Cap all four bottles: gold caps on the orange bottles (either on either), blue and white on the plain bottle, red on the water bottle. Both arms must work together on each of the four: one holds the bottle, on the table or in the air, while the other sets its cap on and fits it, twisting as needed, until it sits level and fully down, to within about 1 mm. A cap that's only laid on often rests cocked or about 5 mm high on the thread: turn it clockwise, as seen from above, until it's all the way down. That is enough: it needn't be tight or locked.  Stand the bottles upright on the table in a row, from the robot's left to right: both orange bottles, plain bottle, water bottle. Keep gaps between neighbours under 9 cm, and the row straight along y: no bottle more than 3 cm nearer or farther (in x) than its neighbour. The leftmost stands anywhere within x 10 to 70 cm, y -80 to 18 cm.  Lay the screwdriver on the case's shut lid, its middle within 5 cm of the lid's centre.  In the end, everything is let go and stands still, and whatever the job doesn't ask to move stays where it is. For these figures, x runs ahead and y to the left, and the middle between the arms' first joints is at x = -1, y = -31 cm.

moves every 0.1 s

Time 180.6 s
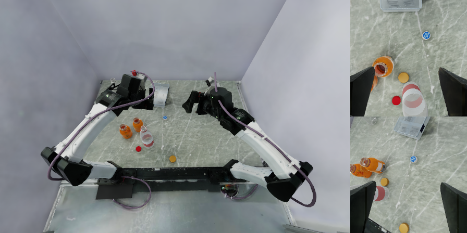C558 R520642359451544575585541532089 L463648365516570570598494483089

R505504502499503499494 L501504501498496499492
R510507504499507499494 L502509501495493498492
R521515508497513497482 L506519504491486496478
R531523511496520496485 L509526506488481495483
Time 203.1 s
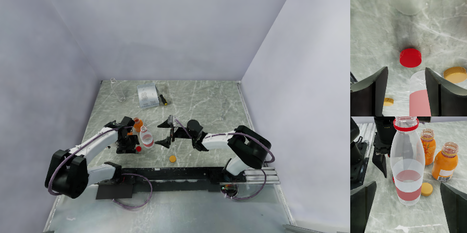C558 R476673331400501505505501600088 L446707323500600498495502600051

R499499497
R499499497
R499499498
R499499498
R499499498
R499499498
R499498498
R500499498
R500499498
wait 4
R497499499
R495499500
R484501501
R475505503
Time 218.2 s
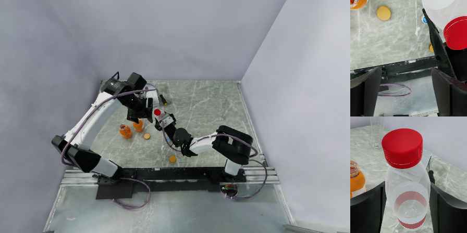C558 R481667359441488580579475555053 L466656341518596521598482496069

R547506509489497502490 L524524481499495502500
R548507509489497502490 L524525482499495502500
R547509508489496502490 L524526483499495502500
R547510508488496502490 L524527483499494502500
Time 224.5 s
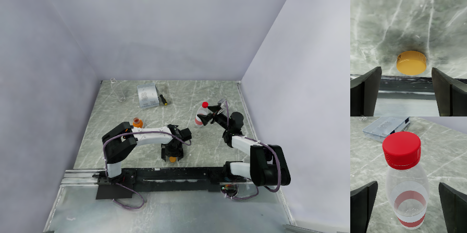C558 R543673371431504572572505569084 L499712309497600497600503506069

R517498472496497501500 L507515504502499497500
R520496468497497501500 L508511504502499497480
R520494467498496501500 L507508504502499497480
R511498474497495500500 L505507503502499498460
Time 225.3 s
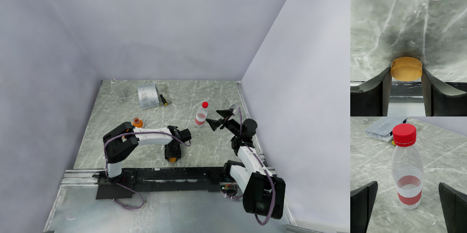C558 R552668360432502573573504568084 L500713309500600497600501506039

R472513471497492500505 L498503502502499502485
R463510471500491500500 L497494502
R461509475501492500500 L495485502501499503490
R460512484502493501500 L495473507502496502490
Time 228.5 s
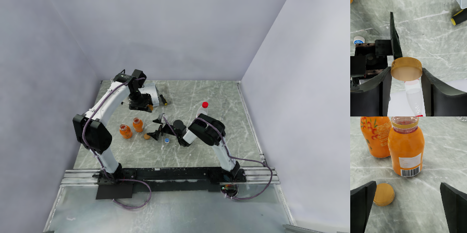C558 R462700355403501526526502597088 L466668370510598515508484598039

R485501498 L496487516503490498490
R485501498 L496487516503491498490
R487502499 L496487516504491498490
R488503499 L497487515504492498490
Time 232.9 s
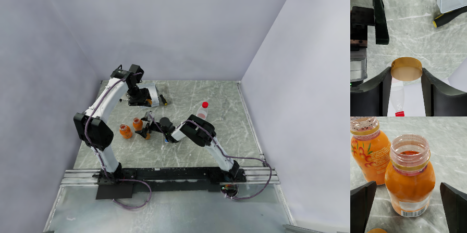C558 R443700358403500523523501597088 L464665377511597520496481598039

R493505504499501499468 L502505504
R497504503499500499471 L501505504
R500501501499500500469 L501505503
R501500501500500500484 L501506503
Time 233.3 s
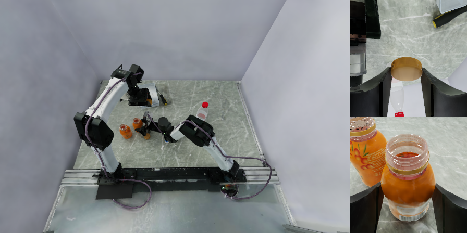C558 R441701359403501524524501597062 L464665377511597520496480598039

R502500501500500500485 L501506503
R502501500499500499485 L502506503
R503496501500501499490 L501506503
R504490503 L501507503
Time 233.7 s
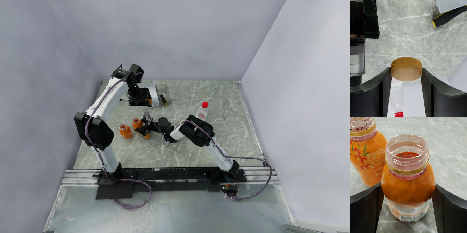C558 R441701359403501524524501597062 L465665378511597520496480598039

R511482510502507500490 L501507503
R517474517505513500490 L501506503
R527472526508520500490 L501506503
R533470532510525501490 L501506503
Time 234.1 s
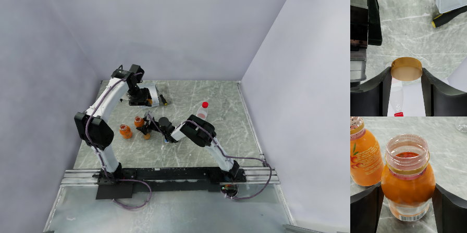C558 R444701363406503533533498594062 L465665378511597520496480598039

R537469536512528502490 L501506503
R539468538513529503490 L501506503
R540465539515530504490 L501506503
R540462538515530504490 L501506503
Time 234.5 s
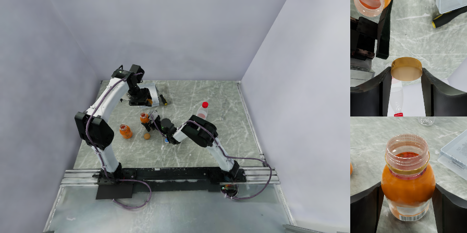C558 R452701370415503553552489584062 L465666378511597520496480598039

R532463529513523505490 L501506503
R530464526512520505490 L502506504
R528465523511518506490 L502507505
R527468521510517505490 L502507505500500500490
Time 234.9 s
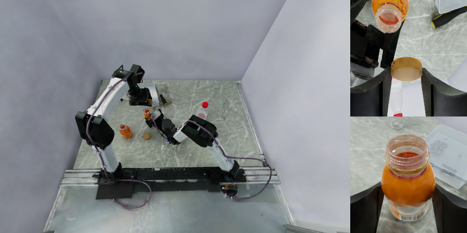C558 R459697379429497570569481570062 L465666379511597520496480598039

R522471516508513505490 L502506504
R519477513507510505490 L502509504
R516482511506508505490 L502513504
R514485510505507504490 L502516504
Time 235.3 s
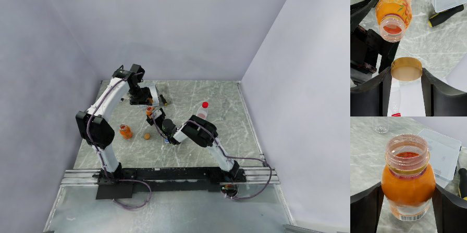C558 R462695382435493576575479563062 L465666380512597522495478597039

R513488509504506504490 L502519502
R511493508503504503490 L501520500
R510495506503503503490 L501521498497500501490
R509498505502502502490 L500522497496500502490
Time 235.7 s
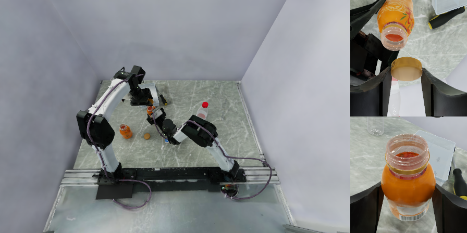C558 R463694383437492577577478560062 L465669381512597522495479598039

R508498505502502502490 L500518497497500502490
R508496505502502502490 L500514498
R508495505502502503490 L501513498
R507494505502502503490 L500512498
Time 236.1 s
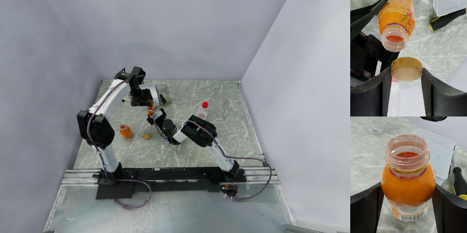C558 R463695383438492578577478560062 L466670381512597522495479598039

R507494505502501503490 L500512497497501501490
R507494505502501503490 L499513497497501502490
R507494504502501503490 L500513497497501502490
R507494504502501503490 L500512497497501502490
R506494504502501503490 L500513497497501502490
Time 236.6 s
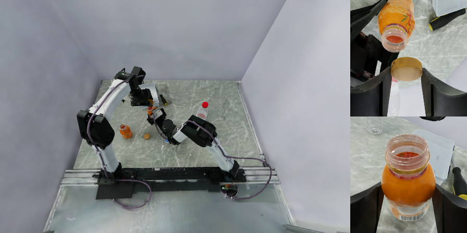C558 R463695383438492578577478559062 L466670381512597522495479598039

R506494504502501503490 L500513497497501502490
R506494504502501502490 L500512497497501502490
R506494504502501503490 L500512497497501502490
R507494504502501503490 L500513497497501502490
R506494504502501503490 L500512497497501502490
R506494504502501503490 L500513497497501502490
R506494504501501502490 L500512497497501502490
R506494504501501502490 L500512497497501502490
R506494504502501503490 L500512497497501502490
R506494504501501503490 L500512497497501502490
R506494504501501503490 L500512497497501502490
R506494504501501502490 L500512497497501501490
R507494504501501502490 L499509497
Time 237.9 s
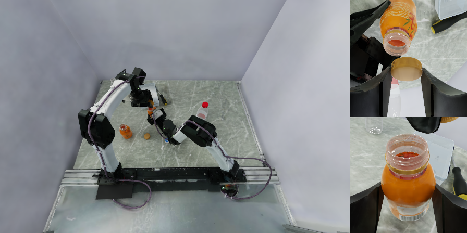C558 R463695383438491578577478559062 L465672381511597520495481598039

R506494504501501502490 L499504498
R506494504501501503490
R506494504501501503490
R506494504501501503490
R503497502501501501490 L500502498
R500500499500500500490 L499504497
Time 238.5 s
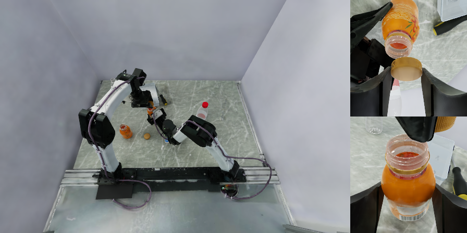C558 R463695383438491578577478559062 L465673380511598519495482598039

L498505496
L498503496501501498490
L498500497502501498490
L497497497502501497490
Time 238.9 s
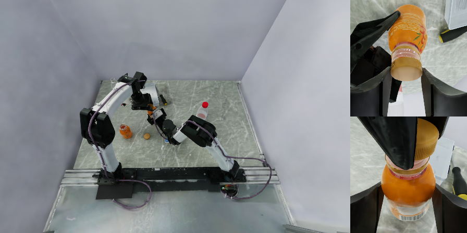C558 R463695383438492578578478559062 L464679379510598515495485599039

L498493497503502496490
L498491496504502496490
L499494498504502497490
L500499499503502498490
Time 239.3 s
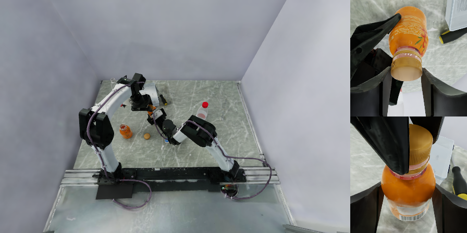C558 R463695383438492578578478559062 L464680379512598517494484599039

L500503500502502498490
L501506501502502498490
R500496500 L502508501
R499493500 L502510502
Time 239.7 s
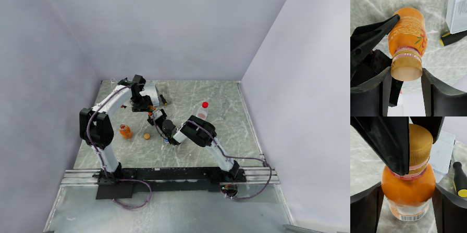C558 R464698383439495579578477559062 L464683379513598517494483598039

R499490499502499503490 L502507501
R498487499502499504490 L501503500
R497484499503499504490 L500501499503518504490
R497484499503499505490 L500501499505535508490
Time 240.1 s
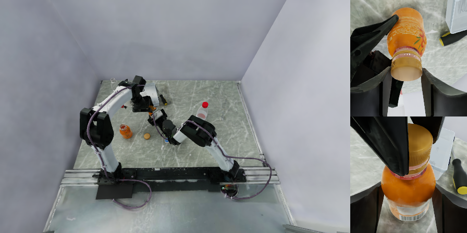C558 R465699384439497580578477558062 L465684380514597519499481598039

R498484499503499505490 L500500498507549511490
R498484500503499505490 L499501498507557513490
R497484499503498505490 L499501497507561514490
R497484499503498505490 L498501497507563514490
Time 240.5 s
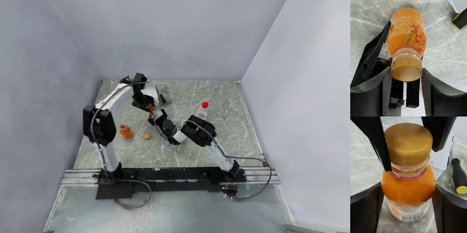C558 R465699384440497580578477558062 L465684380514597519547477585039

R496484499503498505490 L497501497508564514490
R496484499503498505490 L496500498509564515490
R496484498503498505490 L496500498509564515490
R497484499503498505490 L496500499509564516490
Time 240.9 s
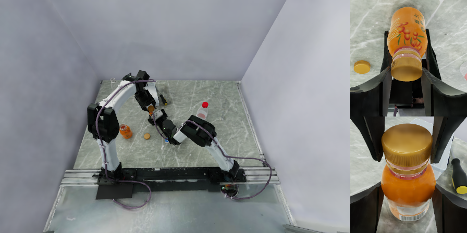C558 R465699384440497580578477558062 L465684380514597519587479545039

R497484499503498505490 L496500499509564516490
R497484499503498505490 L496500499510564516490
R496484498503498504490 L496500499509564516490
R497485499503498504490 L496498499509564515490
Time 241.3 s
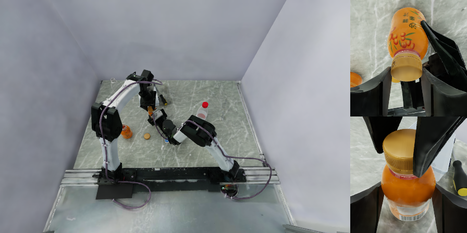C558 R464699384439495579577477559062 L465685380513597519599489488039

R498487499502499504490 L497498500509564515490
R499487500502500503490 L497498500509564515490
R498488499502500503490 L497498500506548511490
R498487500502500503490 L497498500504532508490
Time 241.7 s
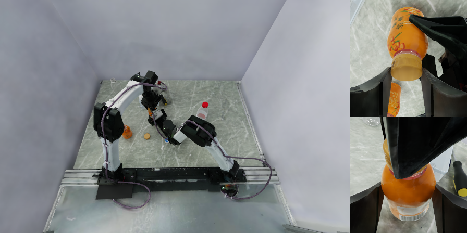C558 R464699384438495579577477559062 L465685380513597520582501443039

R499487500502500504490 L497496500502517504522
R499487500502500504490 L497495499501510503522
R499487500502500503490 L497492499501506502519
R499491500 L497489499500504501500
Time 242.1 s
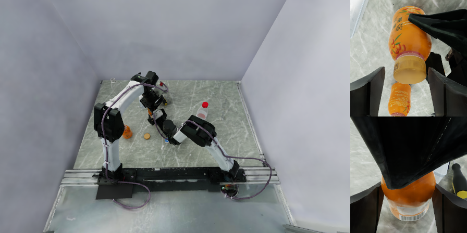C558 R464697384439493579578478559062 L464685380511597519574505433059

R499493500 L497479497
R499493500 L497469495
R499494500 L498472496
R499494500 L498473494
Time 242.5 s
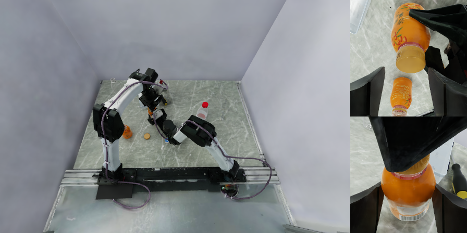C558 R464697384439493579578478559062 L464680380511597520574506433059

R499494500 L497475492
R499494500 L497472492
R499494500 L498473494
R499494500 L497476493
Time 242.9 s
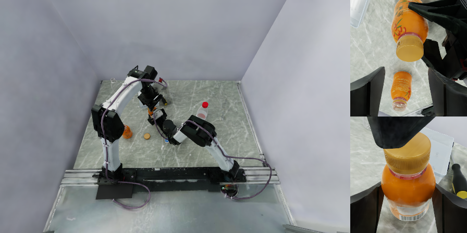C558 R464697384439493579578478559062 L463675378511598519573505432059

R499494500 L498478494
R499494500 L498480494
R499494500 L499480494
R499494500 L499481495
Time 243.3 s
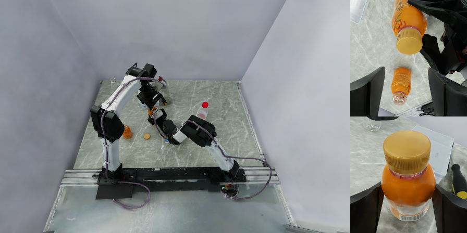C558 R464696384439492579578478559062 L463672377510598519573505432059

R499495500 L499483496
L500486497
R500502500 L500489497
R500505500 L500490497
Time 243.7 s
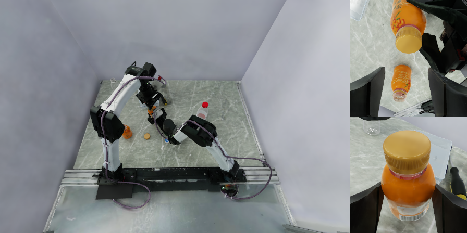C558 R464695384439491578578478559062 L462670376510598518573505432059

R500504500 L500490498
R500504500 L501490499
R500503500 L501490499502502498500
R500503500 L501490500502502498500
R500503500 L501490500502502498500
R500503500 L501491500502502498500
R500503500 L501490500502502498500
R500503500 L501491500502502498500
R500503500 L501491500502502498500
R500502500 L501490500502502498500
R500502500 L501490500502502498500
R500502500 L501490500502502498500
R500502500 L501490500502502498500
R500502500 L501491500502502498500
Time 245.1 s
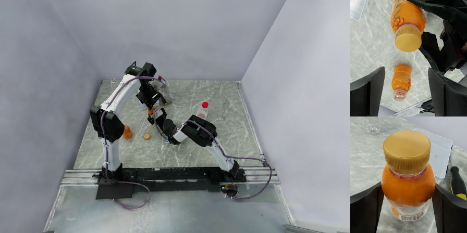C558 R464695384439492579578478559062 L462670376510598518573505432059

L501491499
L501492499
L501493499
L501492499
L501492498
L501493499
L501493498
L501493498
R506500498499504502490 L501493498
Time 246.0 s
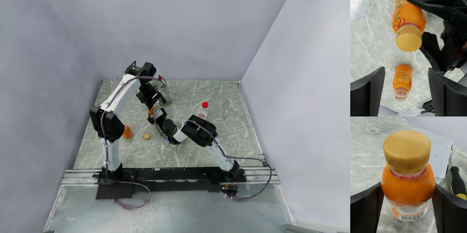C558 R464695384439492579578478559062 L462669377510598519572506431059

R513499497498508503490 L501493498
R525499490496515505490 L501493498
R537500483493521507490 L501493498
R545496479492525509490 L501493499
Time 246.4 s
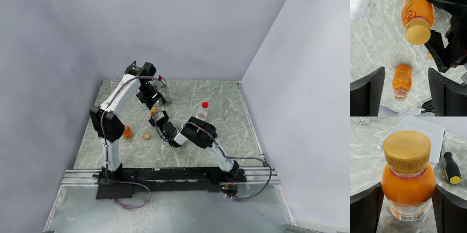C558 R470699380449497586584480550062 L463669376511598518572505431059

R549487479493528511490 L501494499
R551484480494530512490 L500494499
R554489480493531511490 L500496499
R551496481493529510490 L499496499
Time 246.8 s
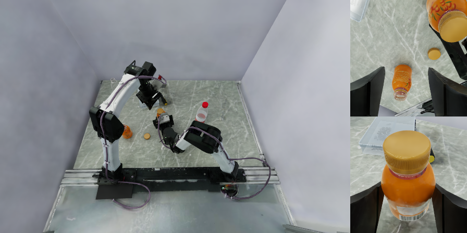C558 R481694374472498596596491528062 L463668376512598519572505431059

R547502482493526509490 L499497500
R536511487495519507490 L499497500
R527518491496514504490 L500497500
R519525494497508501490 L500499499501496499500
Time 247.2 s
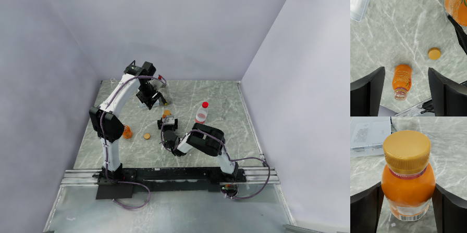C558 R489693371489500599599500511062 L463668376512598519572505431059

R513530496498505499490 L501502498501493499500
R510533496497503497508 L500509491499485499509
R509532496497501496500 L499518484497478499509
R507522496498501497519 L499526479495473499508
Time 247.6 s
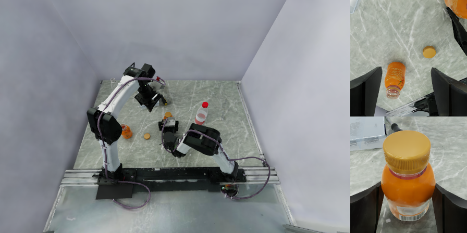C558 R491698371492501600600500508064 L462671372511598517579502438068

R506515497499500498518 L498529478495470500500
R507514496498500498519 L499530479496468500500
R507515496498500497505 L499530479496467500500
R507513490498501496500 L499531479496467500500
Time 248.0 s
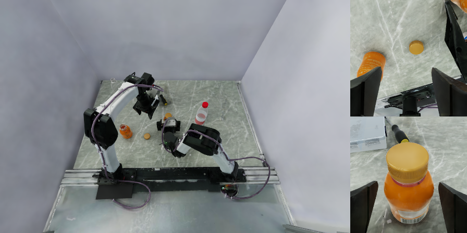C558 R491698371492500600600501508083 L460679363507599510592498461069

R507511483498501496500 L500531478496467501500
R507507474498501496500 L500532478496467501500
R507502468498501496500 L500533477496466502500
R508496469 L500534476496467502500
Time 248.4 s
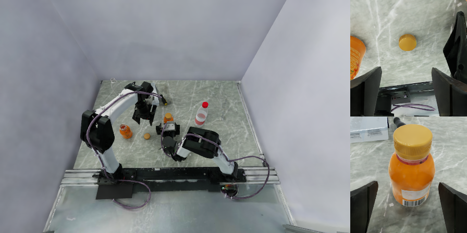C558 R490699363491501600600499509083 L459688355504600504599497489069

R509490471 L499534476496467502500
R513492476 L500535480497471502500
R517498481499503498500 L501533485499475501500
R518503486498503497500 L502529491500481501500
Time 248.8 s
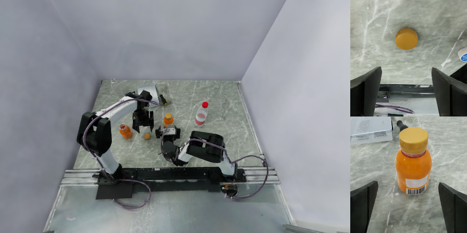C558 R491695356491501600600501509083 L458697347502600499599498514069

R517505490498503497500 L502526495501486501500
R515504493499502497500 L502522498501491501500
R513504494499501497500 L501521498501494502500
R512505495499501497500 L500519497500496502500
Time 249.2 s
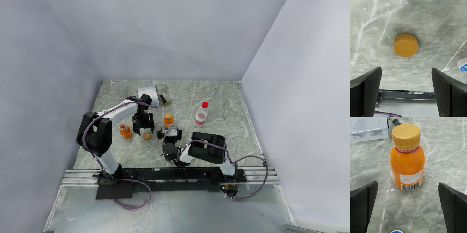C558 R493695354493501600600501507083 L459701347503600500598497521069

R511503495 L499519496499496502500
R510502495 L499519494499497503500
R511502495 L498519493498497503500
R512502495 L497519491497498504500
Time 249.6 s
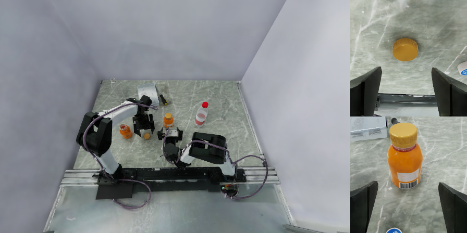C558 R494695354493501600600500507083 L459703346503600501597497522069

R511503496 L497517492497498503500
R509502496 L497515493497498503500
R507502497 L497514493497498503500
R507502497 L497513493497498504500
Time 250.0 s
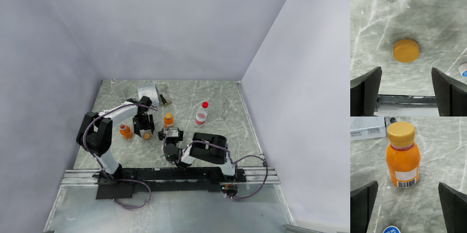C558 R495695353493501600600500507083 L459704346503600501597497522069

R507502498 L497513493497498504500
R507503498 L497513493497498504500
R507503498 L497513493497498503500
R507503498 L497513493496498504500
R507503498 L497513493496498504500
R507503498 L497513493496498504500
R507503498 L497513493497498504500
R506502498 L497513493497498504500
R504501499 L497512493497499503500
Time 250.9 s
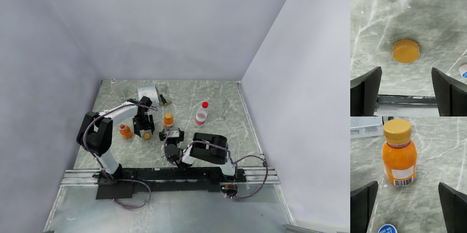C558 R496695353494502600600499506083 L459705346503600500597497523069

L498511494497499503500
L498511494497499503500
L498511494497499503500
L498511494497499503500
L498510494498499503500
L498510495498499503500
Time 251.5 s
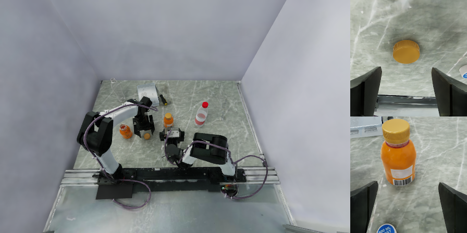C558 R497695353494502600600499506083 L458705346502600499597498523069

L498509495498499503500
L498507497499500503500
L498507497
L498506497
L498506497
L497506497
L497506497
L498508499
L498510500500499502500
L498515501
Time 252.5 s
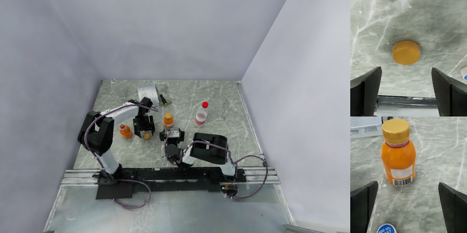C558 R497695353494502600600499506083 L459706345502600499597498523069

L498518501
L498521501
L498523501
L498522501
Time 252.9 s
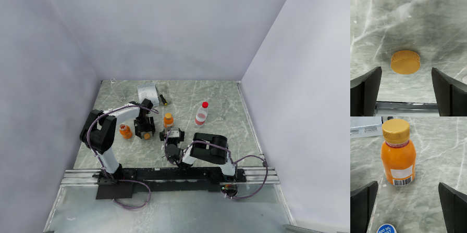C558 R497695353494502600600499506083 L459711346502600499597499523069

L497521500
L497517499499499502480
L497514498499499502480
L497512499499500502460
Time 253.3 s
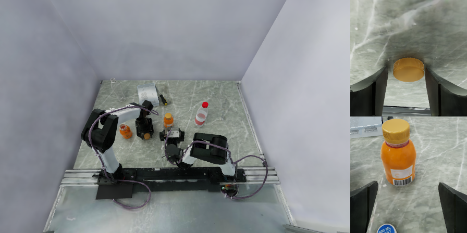C558 R497695353494502600600499506083 L458713345500600499597501523047

L499510499499499501472
L500509500499499500480
L500509500499499500485
L499508498499499501485
L498507497498499501485
R498500499500499499500 L498500495497499501490
R496499499500498500500 L497492493496499502490
R485500497500493500500 L498479495496496502490
